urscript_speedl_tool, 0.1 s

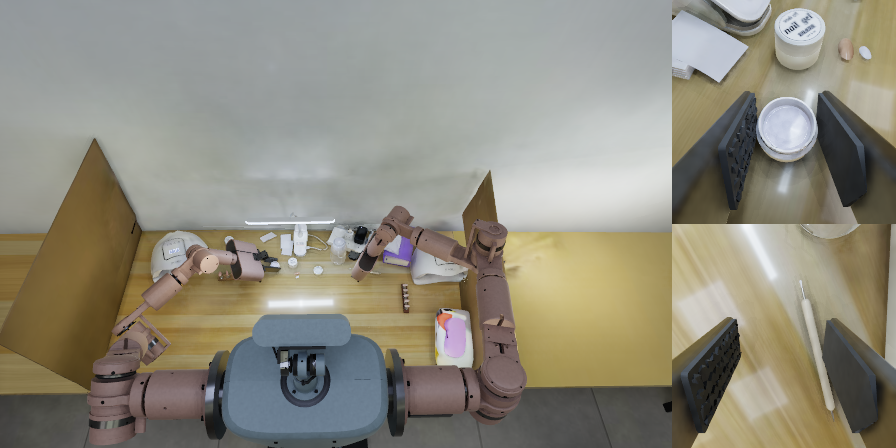R 109 1332 686, -18 97 13, 44 -3 90, 48. L -197 1355 716, 67 70 26, 35 1 -94, 33. Camera 1380, 2 83 55, 100 -2 0

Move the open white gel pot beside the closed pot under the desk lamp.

speedl(in_tool([0.105, -0.121, 0.001, -0.23, 0.34, 0.88]), a=5) # right
rq_move(106) # right
speedl(in_tool([0.002, 0.003, -0.006, 0.00, 0.00, 0.00]), a=5) # left
rq_move(172) # left
